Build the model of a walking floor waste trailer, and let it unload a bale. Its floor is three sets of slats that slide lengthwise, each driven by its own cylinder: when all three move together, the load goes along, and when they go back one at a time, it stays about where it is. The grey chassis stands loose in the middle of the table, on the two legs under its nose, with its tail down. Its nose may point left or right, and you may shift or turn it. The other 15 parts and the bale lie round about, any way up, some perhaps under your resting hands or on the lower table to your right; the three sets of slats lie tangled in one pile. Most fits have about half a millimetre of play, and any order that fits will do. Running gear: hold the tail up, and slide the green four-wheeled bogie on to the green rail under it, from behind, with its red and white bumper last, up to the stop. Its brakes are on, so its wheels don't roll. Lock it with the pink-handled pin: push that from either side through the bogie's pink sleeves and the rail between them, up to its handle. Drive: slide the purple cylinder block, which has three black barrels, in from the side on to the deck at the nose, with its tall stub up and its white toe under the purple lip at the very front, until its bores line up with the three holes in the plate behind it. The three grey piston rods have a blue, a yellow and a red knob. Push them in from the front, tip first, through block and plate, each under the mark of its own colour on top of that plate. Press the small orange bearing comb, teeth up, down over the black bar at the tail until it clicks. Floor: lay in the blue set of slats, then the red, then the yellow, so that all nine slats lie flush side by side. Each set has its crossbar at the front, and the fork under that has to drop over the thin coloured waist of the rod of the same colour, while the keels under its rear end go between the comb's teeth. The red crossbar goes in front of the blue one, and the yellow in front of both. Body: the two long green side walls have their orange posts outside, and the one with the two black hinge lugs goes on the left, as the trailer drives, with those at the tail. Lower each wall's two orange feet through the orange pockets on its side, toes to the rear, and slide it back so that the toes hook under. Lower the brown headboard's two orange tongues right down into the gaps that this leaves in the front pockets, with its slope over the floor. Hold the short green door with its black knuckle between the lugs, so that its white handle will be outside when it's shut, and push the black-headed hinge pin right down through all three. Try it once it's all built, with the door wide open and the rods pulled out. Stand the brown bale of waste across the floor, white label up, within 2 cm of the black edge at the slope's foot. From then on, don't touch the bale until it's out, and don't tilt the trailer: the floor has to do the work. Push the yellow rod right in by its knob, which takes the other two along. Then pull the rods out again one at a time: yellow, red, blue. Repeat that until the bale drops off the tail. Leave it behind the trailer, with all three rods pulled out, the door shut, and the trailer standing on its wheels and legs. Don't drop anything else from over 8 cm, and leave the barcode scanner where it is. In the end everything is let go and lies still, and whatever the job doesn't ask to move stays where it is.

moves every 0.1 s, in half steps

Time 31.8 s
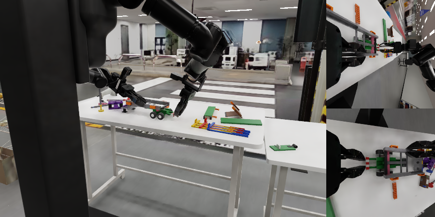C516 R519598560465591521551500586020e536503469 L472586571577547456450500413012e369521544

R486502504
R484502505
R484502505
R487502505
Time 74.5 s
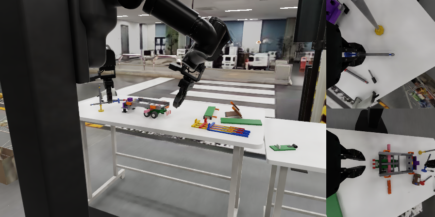C516 R517585561465591521550500586020e539499467 L409597629494596526464474590011e371483572

L505448504
L504468502
L504486502
hold
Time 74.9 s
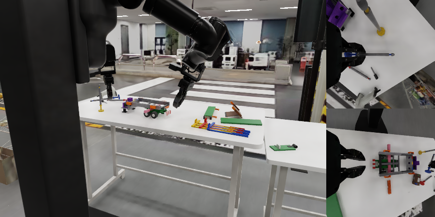C516 R517585561465591521550500586020e539499467 L410591629495596526464474590011e368480573

hold
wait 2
L504472500499498494490
L510446501499496487490
L526440505499486468490
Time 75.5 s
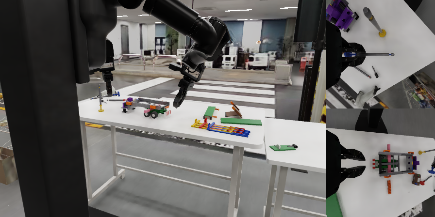C516 R517585561465591521550500586020e539499467 L411585629501597525459478589011e362478573

L541452499498478450490
L536468502499468447490
L531478505498462450490
L530484508497456453490
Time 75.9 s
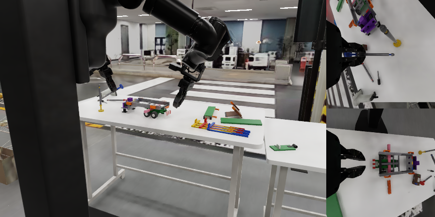C516 R517585561465591521550500586020e539499467 L418578630529591528434498575011e346479568

L519490512497452455490
L512496512495450461490
L504502514492448467490
L500504516490444471490
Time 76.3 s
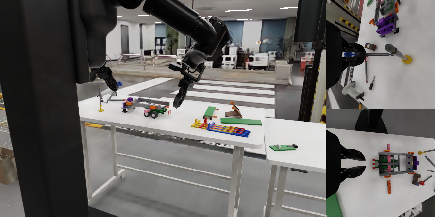C516 R517585561465591521550500586020e539499467 L420577633540583538414521546011e338484563

L496506516489442474490
L489510513485442479490
L488512512481442481490
L486512511481442484490
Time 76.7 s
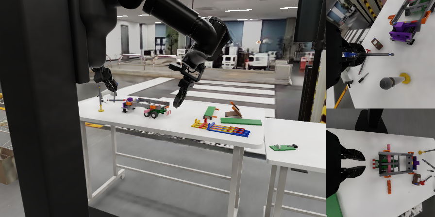C516 R517585561465591521550500586020e539499467 L418579637534582545407538502011e336490559

L487516505478442487490e509538483
L485518502473444490490e516538488
L486520499471444490490
L479520501471444494490
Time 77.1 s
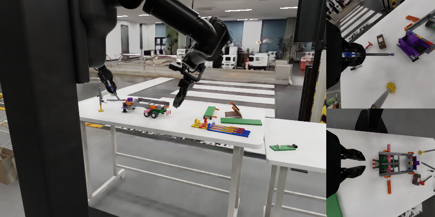C516 R517585561465591521550500586020e539499467 L414582637522589540418539458011e340496557

L483524494469444495490
L490526487466448497490
L491530485464450498490
L497528483468456498490
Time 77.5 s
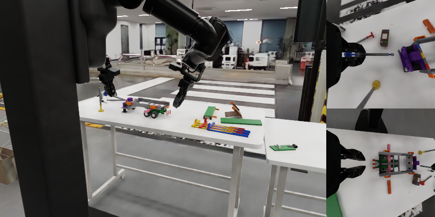C516 R517585561465591521550500586020e539499467 L412587633513596525438527427011e347500558

L501526483471462499490
L516526481483478499490
L528526485495492499490
L520518490
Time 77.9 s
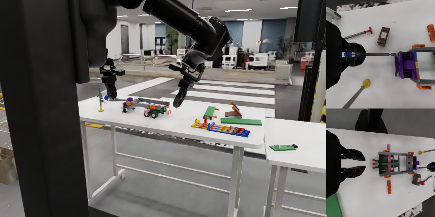C516 R517585561465591521550500586020e539499467 L416593629511598514451517414011e355503559

L504510495
L497502502
hold
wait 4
L502500499
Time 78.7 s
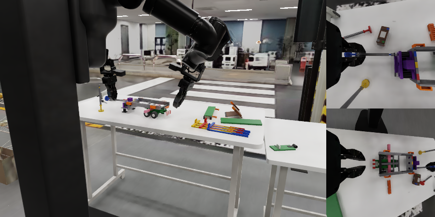C516 R517585561465591521550500586020e539499467 L416593629510598514452517414011e355504559

L507500496
L512500493
L514498492
L513498490
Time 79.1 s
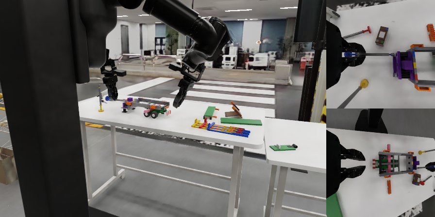C516 R517585561465591521550500586020e539499467 L417593629510598514452517414011e356504559

L512500493
L514500492
L512500493
L512498493
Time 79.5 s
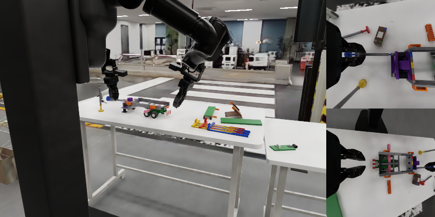C516 R517585561465591521550500586020e539499467 L419593627510598514452517414011e357505559

L513498490
L513500490
L514500492
L515500491
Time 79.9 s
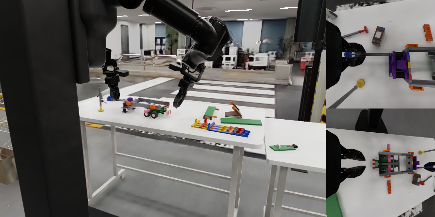C516 R517585561465591521550500586020e539499467 L421593626510598514452517414011e358505558

L514498492
L509498495
L505500497
L503500498
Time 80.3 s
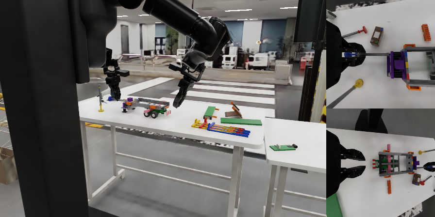C516 R517585561465591521550500586020e539499467 L422593626510598514452517414011e358505558

hold
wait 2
L507498496
L511500491
L512500493
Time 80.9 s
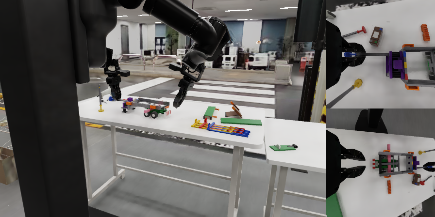C516 R517585561465591521550500586020e539499467 L423593625510598514452517414011e359506558

L512500493
L512500493
L514498492
L514498492
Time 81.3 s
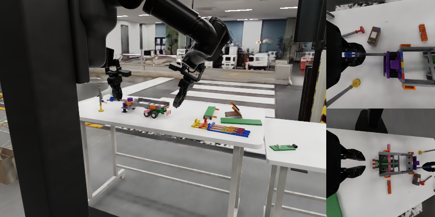C516 R517585561465591521550500586020e539499467 L425593624510598514452517414011e360506558

L514500492
L512500493
L509500492
L509500492
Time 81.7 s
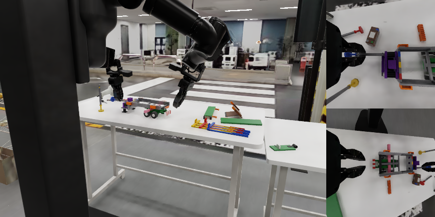C516 R517585561465591521550500586020e539499467 L427593623510598514452517414011e361506558

L514500492
L512500493
L510500494
L510500494
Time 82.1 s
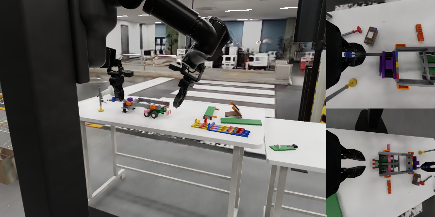C516 R517585561465591521550500586020e539499467 L429593622510598514452517414011e362507558

L514500492
L515500491
L514500489
L513500490
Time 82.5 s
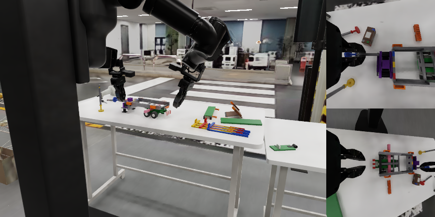C516 R517585561465591521550500586020e539499467 L431593620510598514452517414011e363507558

L510498494
L509500495
L509500495
L510500494
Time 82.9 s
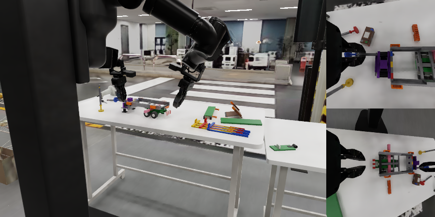C516 R517585561465591521550500586020e539499467 L433593619510598514452517414011e364508558

L510500494
L510500494
L510500494
L510500494
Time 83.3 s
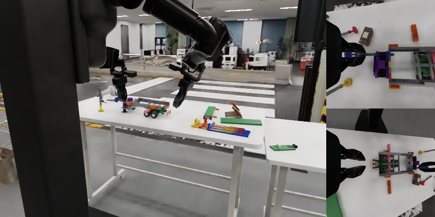C516 R517585561465591521550500586020e539499467 L434593619510599514452517414011e365508557

L512500493
L514500492
L513500495
L516500492
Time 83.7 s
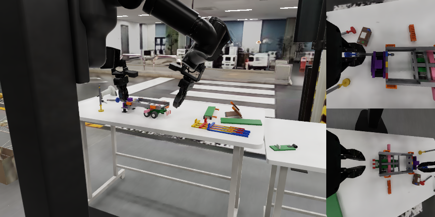C516 R517585561465591521550500586020e539499467 L437593617510598514452517414011e366508557

L514498492
L509498495
L510500494
L512500493
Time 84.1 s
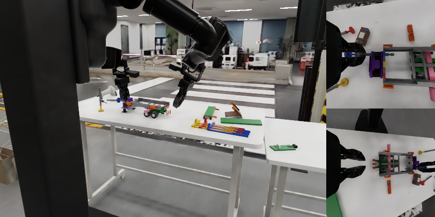C516 R517585561465591521550500586020e539499467 L438593616510599514452517414011e368509557

L510500494
L512500493
L514500492
L510500494
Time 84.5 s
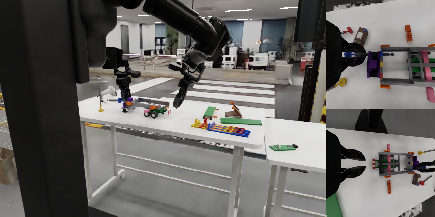C516 R517585561465591521550500586020e539499467 L441593615511598514452517414011e369509557

L507500496
L507500496
L505500497
hold
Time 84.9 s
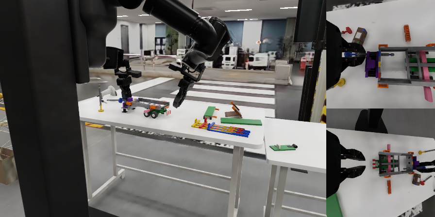C516 R517585561465591521550500586020e539499467 L442593615511598514452517414011e370509557

hold
hold
L498500501500502500522
L498500501500502500522
L498500501500500500519
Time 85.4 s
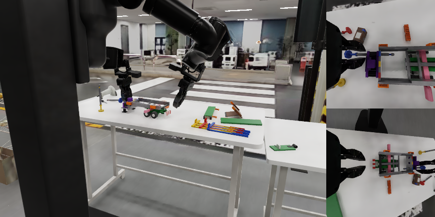C516 R517585561465591521550500586020e539499467 L442593615511598514451517415027e370509557

L500498500500500500508
hold
hold
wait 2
L500470496
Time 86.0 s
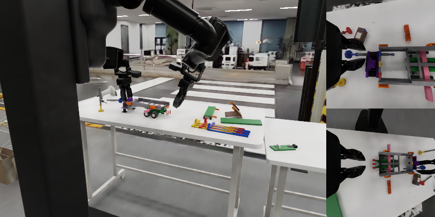C516 R517585561465591521550500586020e539499467 L441592614510599513451517414031e368508557

L496440493
L490416483501510490500
L481410465500522481500
L475432443496528463500
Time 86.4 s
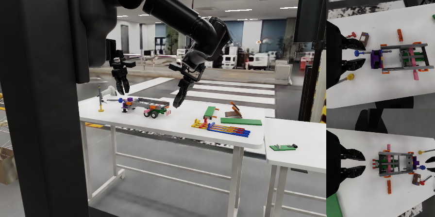C516 R517585561465591521550500586020e539499467 L438577609521597511445521419031e354505557

L486452427491530447500
L477474427487518440500
L481480432487506436500
L476494440485492437500
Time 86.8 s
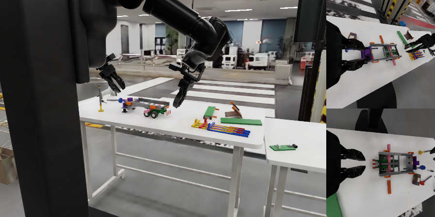C516 R517585561465591521550500586020e539499467 L436570595563578500450540423031e329502545

L470502446483484440500
L464510456483476445500
L461514465483468448500
L459520474482462450500
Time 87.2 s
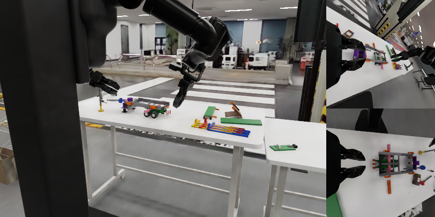C516 R517585561465591521550500586020e539499467 L431569587589545507484545412031e319503532

L454524481482458455500e493538425
L451526488483454456500e502544422
L447524492483450459500
L441528498483446464500
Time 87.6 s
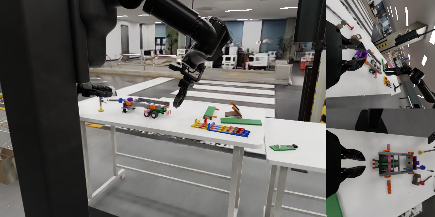C516 R517585561465591521550500586020e539499467 L424572585593521530522536409031e319510519

L441528503484444465500
L437532503486442469500
L432530508488442472500
L431532509487442475500
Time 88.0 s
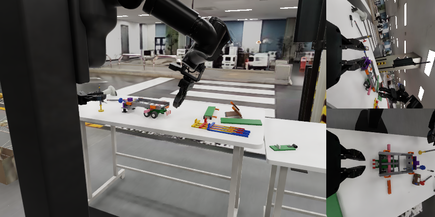C516 R517585561465591521550500586020e539499467 L410576587573503568567515428031e327519503

L431534513488440477500
L438534514489446481500
L445534514491452485500
L465530523495470491500e553526480
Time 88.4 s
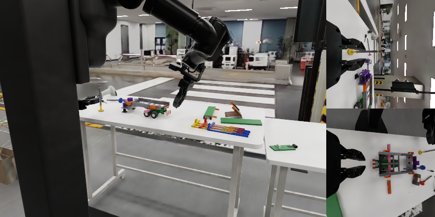C516 R517585561465591521550500586020e539499467 L400582590545500589589501455031e337526494

L487534529497486495500
L490518527500494500500
L496508509
L497504499
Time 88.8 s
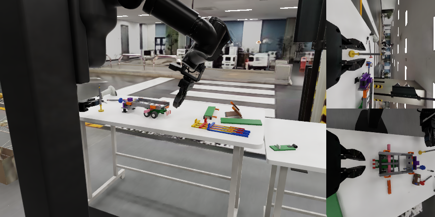C516 R517585561465591521550500586020e539499467 L399585594542500591591499458031e343529494

hold
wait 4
L506510517
L514518536
L521516546
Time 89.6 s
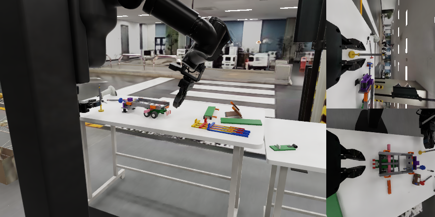C516 R517585561465591521550500586020e539499467 L400588598541501591591500459031e346530497

L521514543
L516510530
L510506520
L505502509501500497468
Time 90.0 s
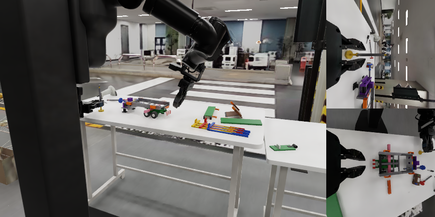C516 R517585561465591521550500586020e539499467 L402590603541501591591500459027e351532502

L504500502501500497468
L503500501500500500477
L503500501500500500490
L503500501500500500490
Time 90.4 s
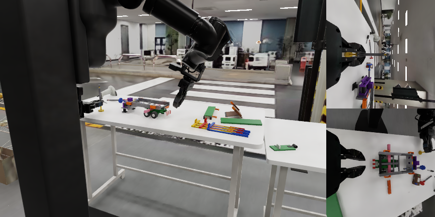C516 R517585561465591521550500586020e539499467 L402590603541500591591499459011e352532502

L502500499500500500490
L502494499
L502488499
L500468500
L502454499e442480488
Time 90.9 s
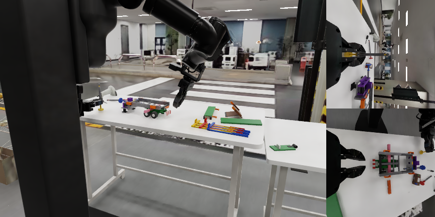C516 R517585561465591521550500586020e539499467 L402587604540501592592500460011e347531501

L503444498e440476489
L508446498
L505466497
L502484499
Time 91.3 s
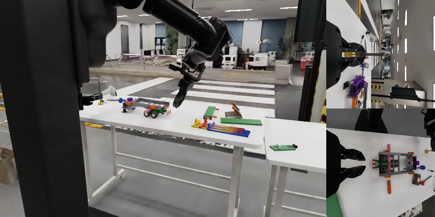C516 R517585561465591521550500586020e539499467 L403579603541500591591499459011e338527499

hold
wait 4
L502490508502504511490
L507480515506506522490
L505482525511510538490
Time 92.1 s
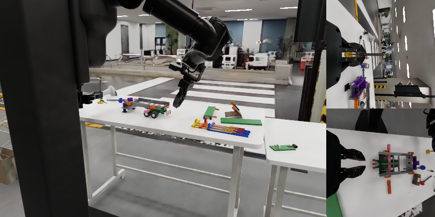C516 R517585561465591521550500586020e539499467 L403577605544503590589512456011e334525501

L511496526514514550490
L507506531515516556490
L510508532515516556490
L510510532515516556490
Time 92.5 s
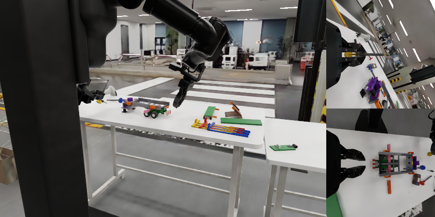C516 R517585561465591521550500586020e539499467 L404580611550514585571550450011e327519508

L513512530515516556490
L514516531516518558490
L517518529515518556490
L516520527515516556490
